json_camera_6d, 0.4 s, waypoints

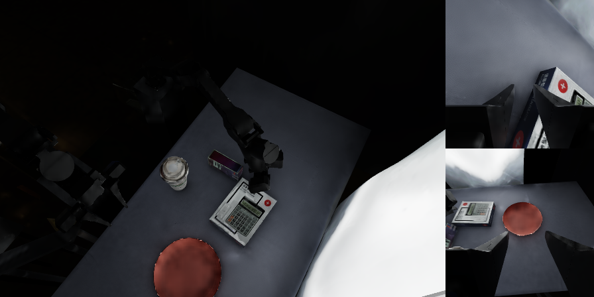R -255 155 694, 62 69 37, -58 72 -37, 50. L 146 119 968, 40 75 52, -13 61 -78, 26. Camera 944, 0 -47 -88
{"right": {"position": [-0.255, 0.155, 0.694], "rotation": [0.524, -0.017, -0.852, -0.582, 0.723, -0.373], "gripper": 0.050}, "left": {"position": [0.146, 0.119, 0.968], "rotation": [0.907, -0.245, -0.343, -0.131, 0.610, -0.781], "gripper": 0.026}}

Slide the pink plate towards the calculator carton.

{"right": {"position": [-0.236, 0.250, 0.741], "rotation": [0.438, 0.234, -0.868, -0.689, 0.707, -0.157], "gripper": 0.028}, "left": {"position": [0.098, 0.106, 0.925], "rotation": [0.900, -0.168, -0.403, -0.241, 0.579, -0.779], "gripper": 0.028}}
